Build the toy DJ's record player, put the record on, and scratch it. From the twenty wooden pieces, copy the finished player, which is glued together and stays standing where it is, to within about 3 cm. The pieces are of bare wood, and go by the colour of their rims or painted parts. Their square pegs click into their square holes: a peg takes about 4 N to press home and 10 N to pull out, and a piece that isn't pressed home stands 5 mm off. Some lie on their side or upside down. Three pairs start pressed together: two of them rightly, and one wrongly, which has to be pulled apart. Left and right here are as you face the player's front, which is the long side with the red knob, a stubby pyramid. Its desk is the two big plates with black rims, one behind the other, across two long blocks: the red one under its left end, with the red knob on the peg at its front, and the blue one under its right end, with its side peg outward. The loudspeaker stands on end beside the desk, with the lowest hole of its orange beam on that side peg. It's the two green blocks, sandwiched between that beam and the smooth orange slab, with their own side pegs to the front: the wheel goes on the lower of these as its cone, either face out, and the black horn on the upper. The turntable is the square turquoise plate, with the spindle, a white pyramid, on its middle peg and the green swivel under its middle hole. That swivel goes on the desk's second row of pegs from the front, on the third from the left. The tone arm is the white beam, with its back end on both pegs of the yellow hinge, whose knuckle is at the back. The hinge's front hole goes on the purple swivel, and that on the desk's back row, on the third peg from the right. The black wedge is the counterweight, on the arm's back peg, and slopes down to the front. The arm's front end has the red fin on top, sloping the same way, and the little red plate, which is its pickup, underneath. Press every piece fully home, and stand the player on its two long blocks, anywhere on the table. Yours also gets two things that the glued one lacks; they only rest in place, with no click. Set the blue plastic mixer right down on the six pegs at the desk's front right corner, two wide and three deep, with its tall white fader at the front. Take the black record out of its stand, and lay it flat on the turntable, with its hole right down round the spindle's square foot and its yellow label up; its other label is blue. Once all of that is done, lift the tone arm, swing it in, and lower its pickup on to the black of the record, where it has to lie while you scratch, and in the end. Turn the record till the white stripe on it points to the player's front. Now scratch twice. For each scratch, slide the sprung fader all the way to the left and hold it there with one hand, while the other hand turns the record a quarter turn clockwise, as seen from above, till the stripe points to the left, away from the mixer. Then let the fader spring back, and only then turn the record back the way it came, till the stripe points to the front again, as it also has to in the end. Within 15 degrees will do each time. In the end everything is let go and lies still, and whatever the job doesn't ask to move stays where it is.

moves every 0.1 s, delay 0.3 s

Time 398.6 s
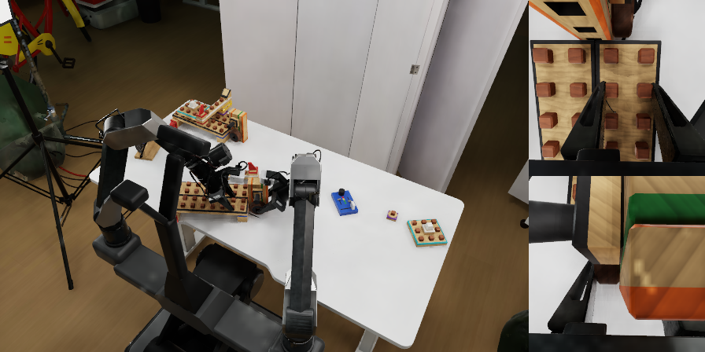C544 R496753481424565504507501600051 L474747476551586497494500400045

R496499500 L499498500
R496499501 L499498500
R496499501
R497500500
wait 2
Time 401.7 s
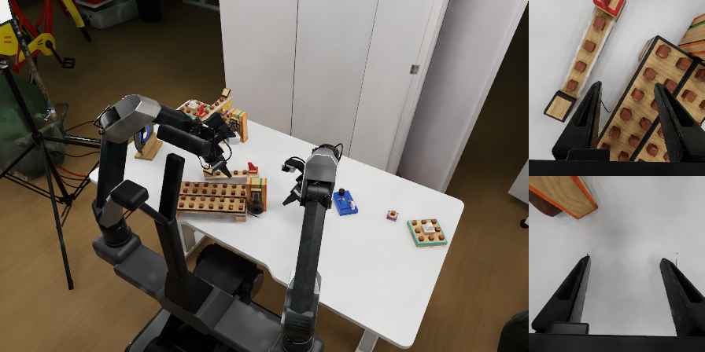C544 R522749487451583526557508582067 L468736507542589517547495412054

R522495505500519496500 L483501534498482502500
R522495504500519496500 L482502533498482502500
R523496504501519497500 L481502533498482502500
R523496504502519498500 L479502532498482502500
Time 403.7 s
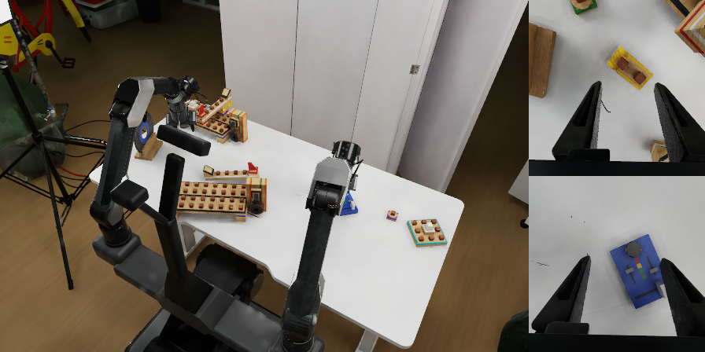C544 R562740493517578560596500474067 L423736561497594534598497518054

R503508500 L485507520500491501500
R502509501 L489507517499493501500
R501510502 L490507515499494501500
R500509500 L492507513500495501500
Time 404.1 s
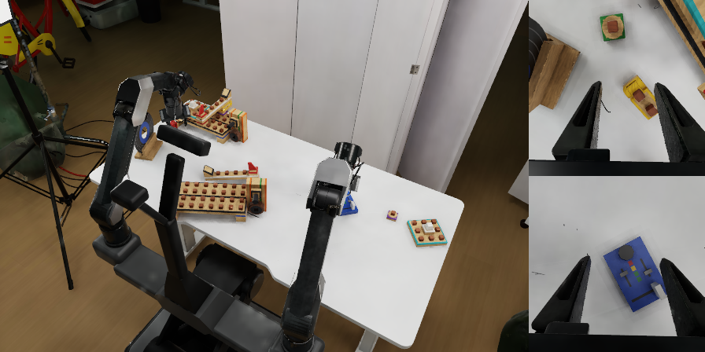C544 R564740493519576562595501470067 L416738570491594533594498533054

R500505499 L493506510500496501500
R500503499 L494505508500496500500
R500502500 L494505508499496500500
R500502500 L493505507499497501500
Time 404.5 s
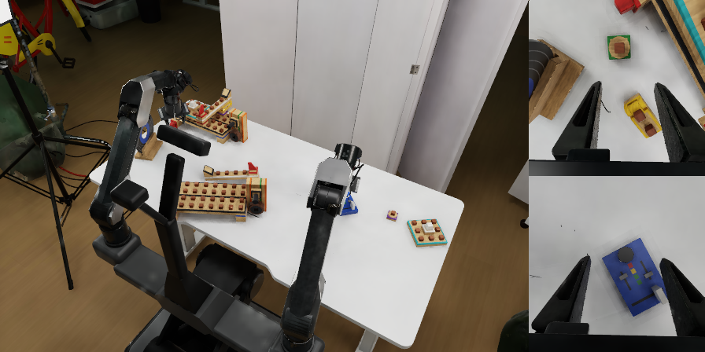C544 R564742494519576562595501470067 L413740575488594532592498539054

R500502499 L494506506
R500502499 L495505505500497501500
L495504506500497500500
L494505506499497500500
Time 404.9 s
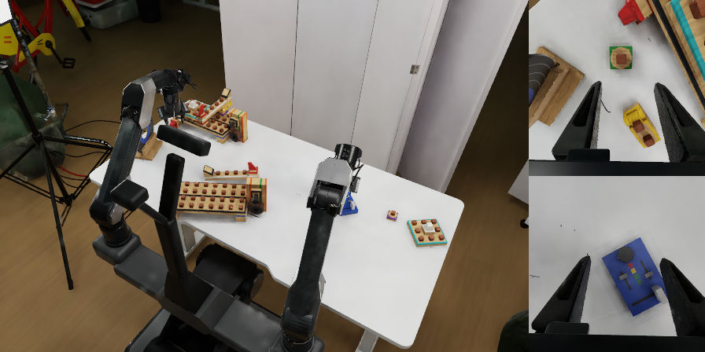C544 R564742494519576562595501469067 L411741577487594531591499542054

L493506505499497501500
L496505503
L498503500
hold
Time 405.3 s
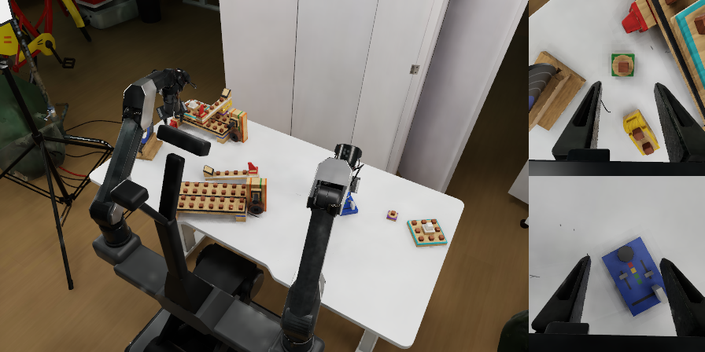C544 R564743493519577561595501469067 L410742580486594531589499545054

hold
R501509503500501500481
R502517505500501500481
R501518503499500500489
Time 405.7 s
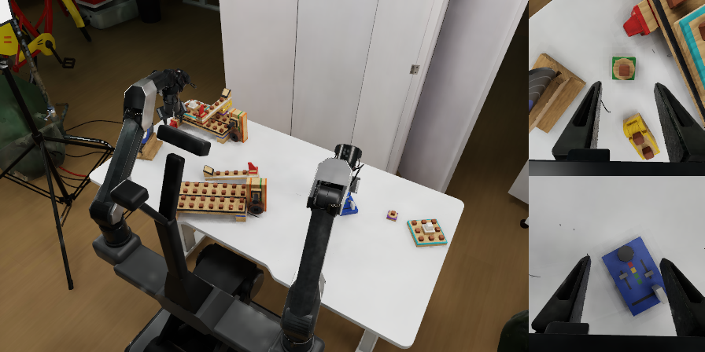C544 R564743493519577561595501469067 L410743580485594530589499545054

R501515503
R501511504
R501510504
R500509503
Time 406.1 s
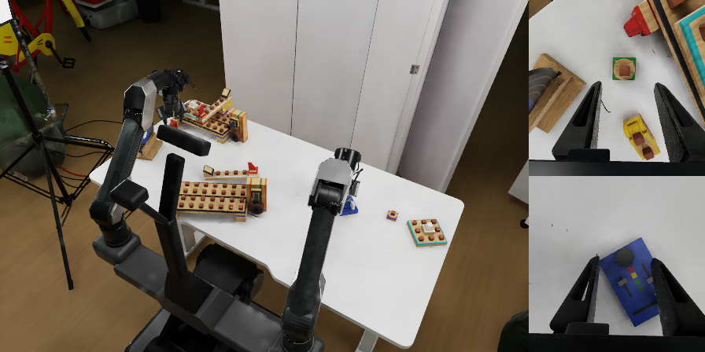C544 R565748495520577561595501468049 L410743580485594530589499546054

R500507503
R500506502
R500506502
R500506502
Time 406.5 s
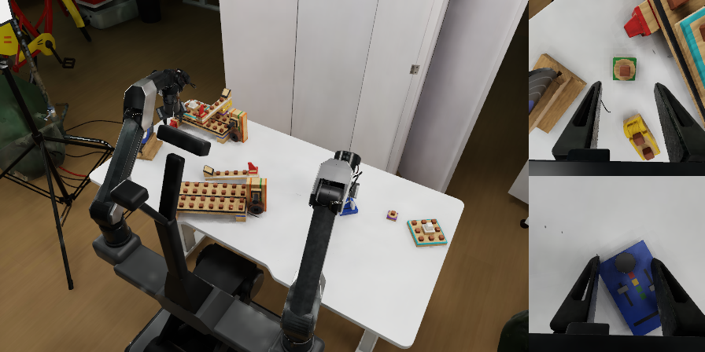C544 R566752496520577561595501468049 L409743580485594530589499546054

R500504502
hold
hold
hold
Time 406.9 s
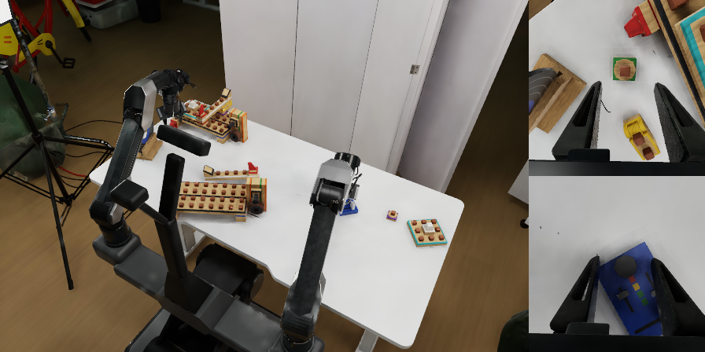C544 R566754497520577561595501468049 L409743580485594530589499546054

hold
R500499501501499500460
R500499501501499500460
R500499500500500500465
R500500499500500500480
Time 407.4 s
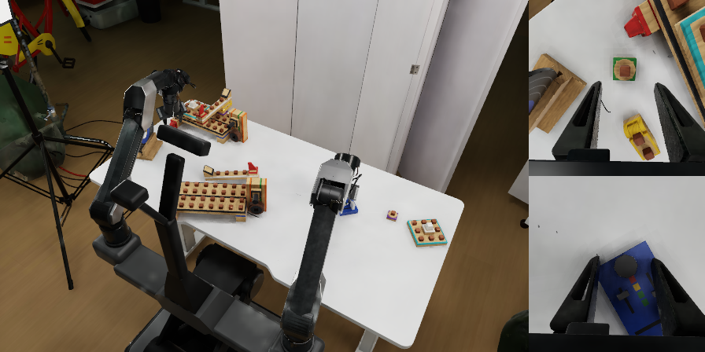C544 R566754497520577561595501468035 L409743580485594530589499546054

R499500499500500500480
R499500500500500500480
hold
hold
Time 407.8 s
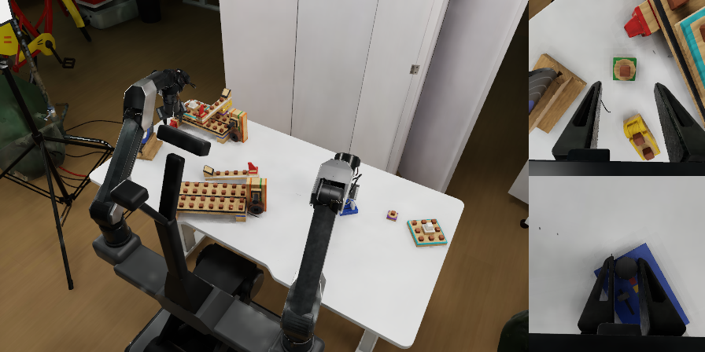C544 R566754497520576561595501468021 L409743580485594530589499546054

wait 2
R500491499
R500481500
R496469497499498497490
R494455498501496494490
R483449502502495493490
R474451505502495493490
R467463508502497496490
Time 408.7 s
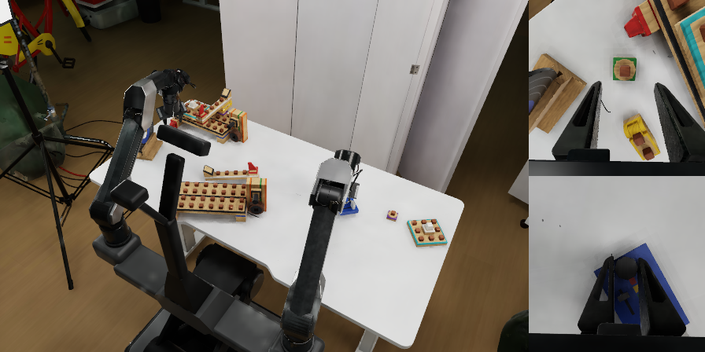C544 R564747494520579558595497470021 L409743580485594530589499546054

R466472510
R466478511
R465479511502500501490
R464480511502501501490
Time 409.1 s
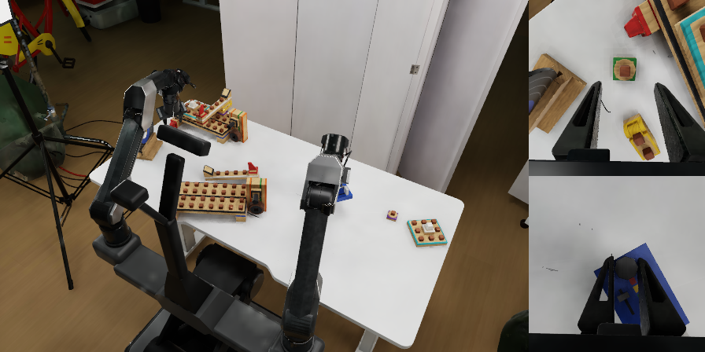C544 R554734496523577559596492473021 L409743580485594530589499546054

R464482511503501501490
R463484510502501502490
R463485508502501502490
R462485507503501501490
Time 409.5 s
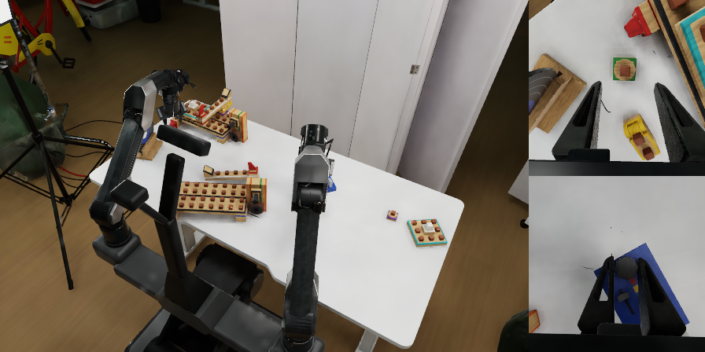C544 R541728499523577559595494471021 L409743580485594530589499546054

R462487505502501501490
R462487503502501502490
R462486503503501502490
R462486501503501502490
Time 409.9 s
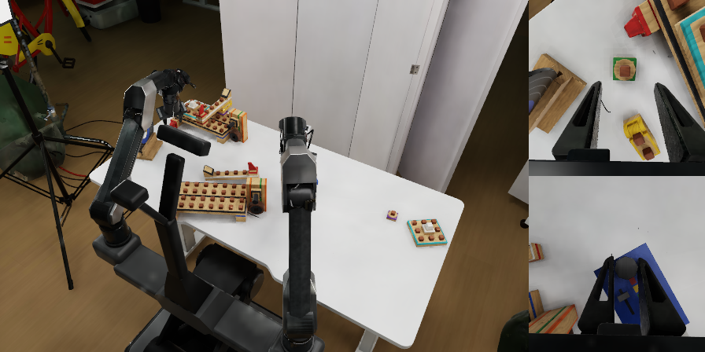C544 R527724500523577559595497468021 L409743580485594530589499546054

R462487500503501502490
R462487498503501501490
R462487497503501501490
R462487495503501502490
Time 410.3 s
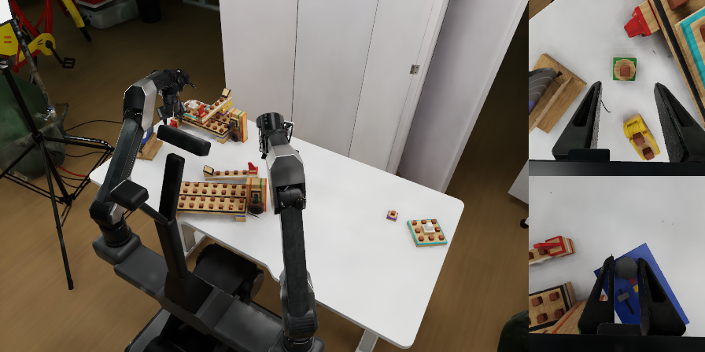C544 R513720500522577560593501465021 L409743580485594530589499546054

R462487494503501502490
R463488493504501502490
R462489492504501502490
R463492489503502502490
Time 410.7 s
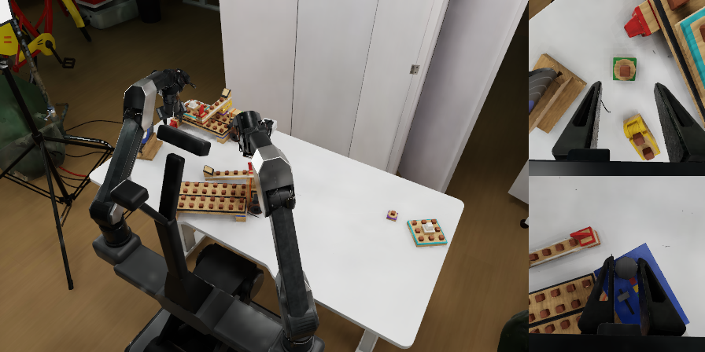C544 R499716497523576561592503461021 L409743580485594530589499546054

R462494489503502502490
R463502490502503501490
R465508490501504501490
R475520495499505500490
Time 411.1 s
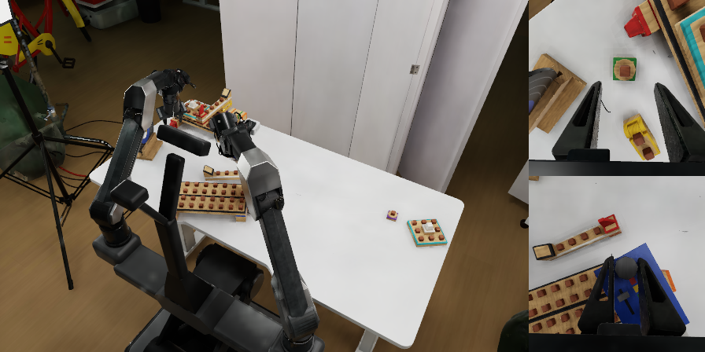C544 R486713493524574563590507458021 L409743580485594530589499546054

R485526501497505498490
R494527504497505498490
R498525505498504499490
R500520503498503499490
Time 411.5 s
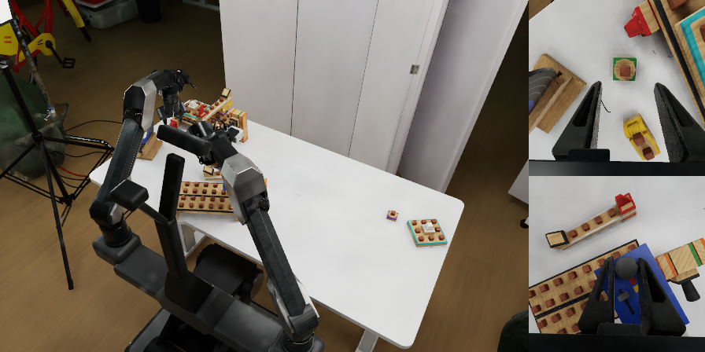C544 R476720490529575560587506451021 L409743580485594530589499546054

R501515503499503499490
R501513502499503499490
R501511502
R501509502500501499490
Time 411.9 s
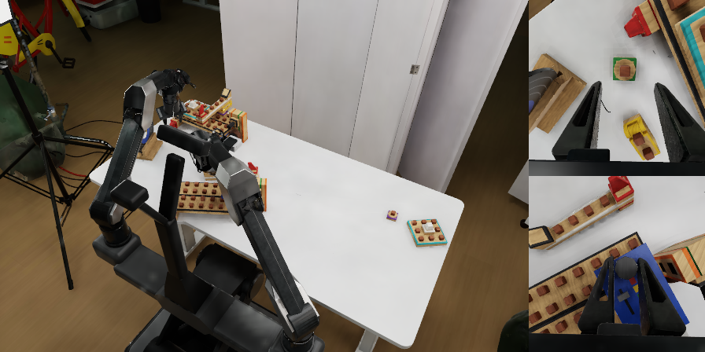C544 R476729492533577555584502446021 L409743580485594530589499546054

R502508501
R501506500
R502505499500501500490
R502502499
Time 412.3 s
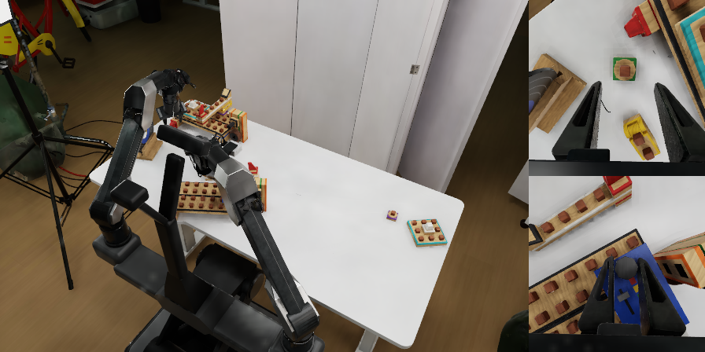C544 R476735492535577553584500445021 L409743580485594530589499546054

R502502499
R503503499
R503502498
R502499500
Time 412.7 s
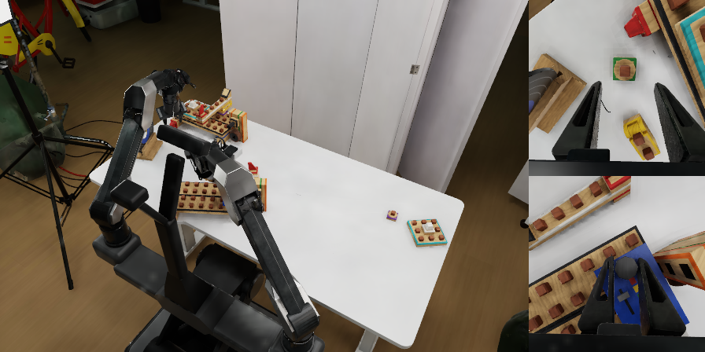C544 R477738491535578552583499445021 L409743580485594530589499546054

R502497500
R502497501
R501497501
R501497501
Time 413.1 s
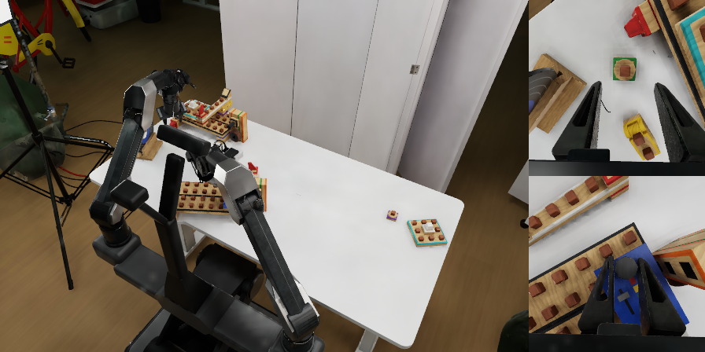C544 R477739491535578552583499445021 L409743580485594530589499546054

R501497501
R501497501
R500497501
hold
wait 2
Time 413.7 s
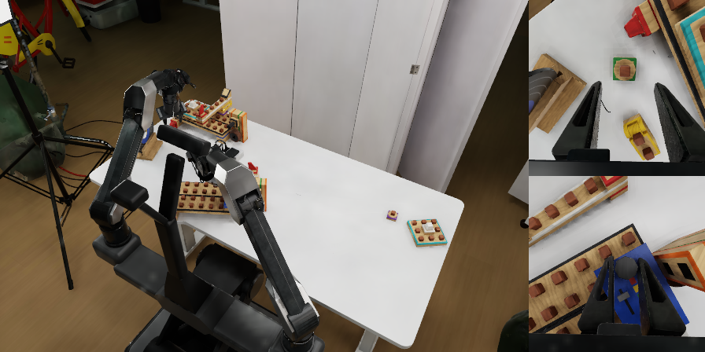C544 R478739491535577552583499445021 L409743580485594530589499546054

hold
R502500498502500500490
R504501497503500499490
R504502496
R502504497
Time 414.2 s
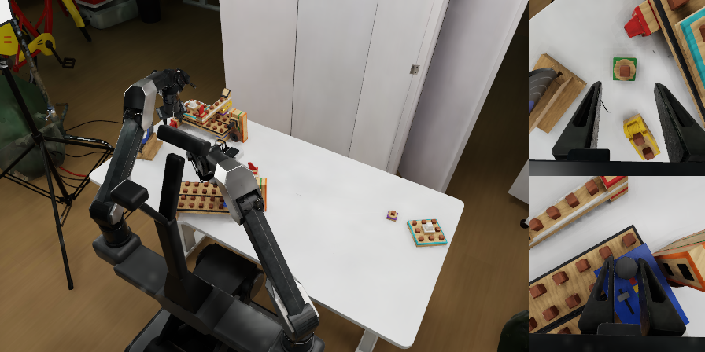C544 R478739491535577554583501444021 L409743580485594530589499546054

R500505498
R500504499
R500504499
R500505498498500500490
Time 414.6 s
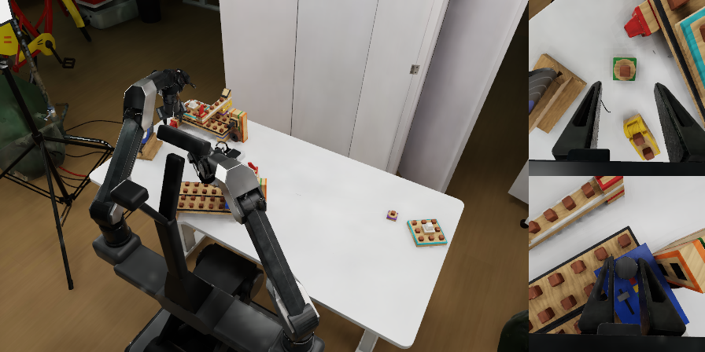C544 R479739490536576555583501444021 L409743580485594530589499546054

R500505499
R500504499
R500503500
R500503500
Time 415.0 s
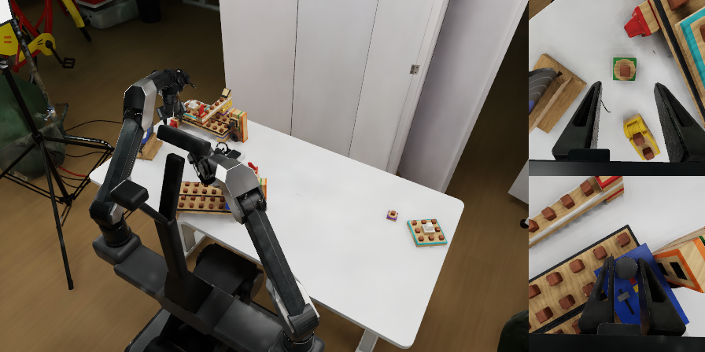C544 R479739490536576554583501444021 L409743580485594530589499546054

R500503500
R500502500
hold
hold
hold
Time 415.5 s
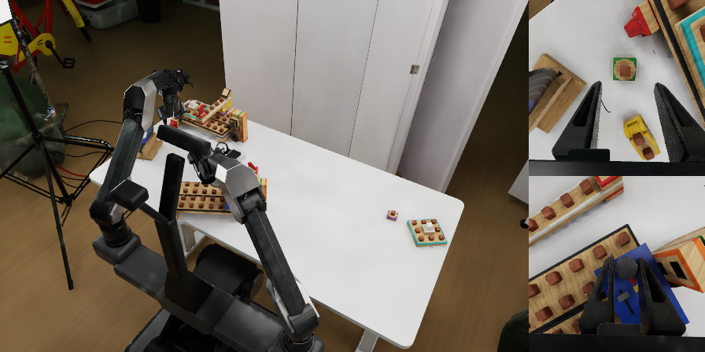C544 R479740490536576554583501444021 L409743580485594530589499546054

R500501500
R499502499499500499490
R499503499
R499503499
R500503499
R500503499
R500503499
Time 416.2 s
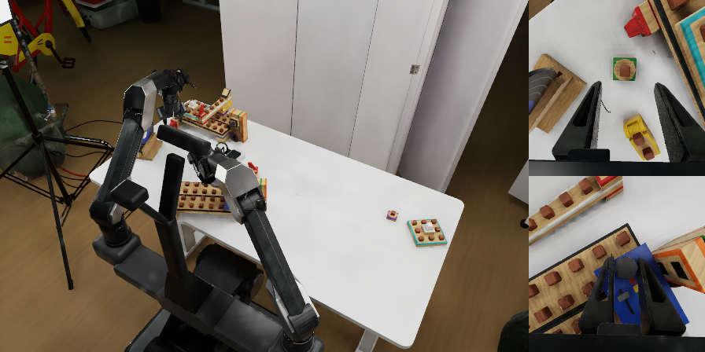C544 R479740490536576554583500444021 L409743580485594530589499546054

R500503499
R500502499
R500502499
hold
hold
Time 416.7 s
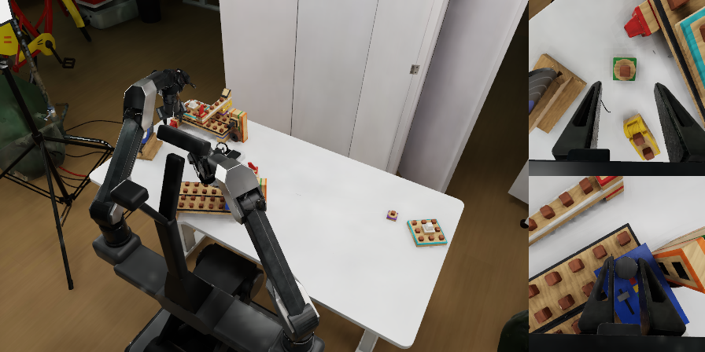C544 R479740490536576554583500444021 L409743580485594530589499546054

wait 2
R500503499
R500506499
R500507498499500500490
R500508498
R500507498
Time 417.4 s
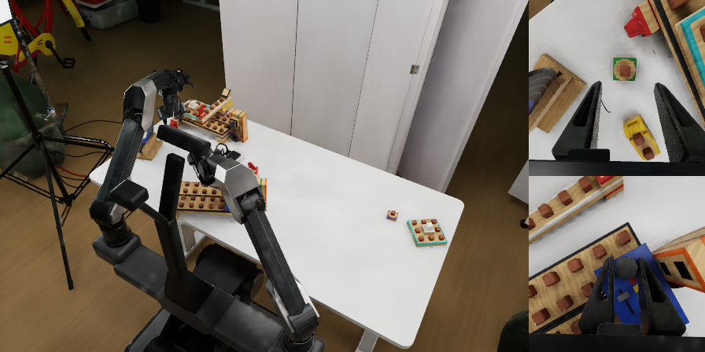C544 R479742490536576554583500444021 L409743580485594530589499546054

R501509497497500499490
R501511496496499499490
R501512495495499499490
R501515494494500499490
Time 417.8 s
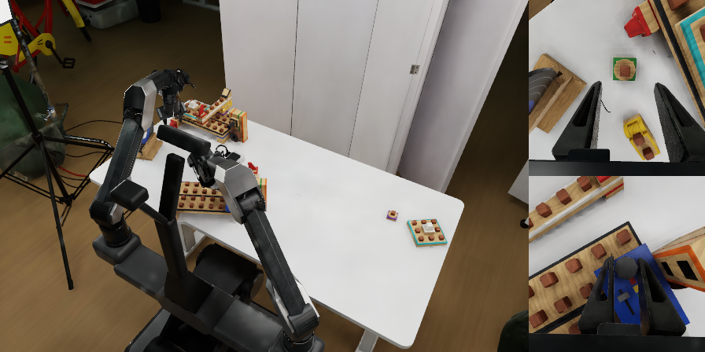C544 R479742490537575554583500444021 L409743580485594530589499546054

R502518493494500499490
R502518492493499499490
R500500500500500500490
hold
R500502499
